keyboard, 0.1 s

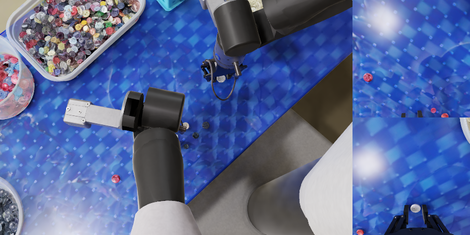R 95 937 308, 0 100 0, 98 0 21, 24. L -38 921 159, 0 100 -1, 20 1 98, 22. Camera 953, 0 97 23, 100 0 0

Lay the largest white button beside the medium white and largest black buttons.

R> f1 L> a18 r1 s12 q1
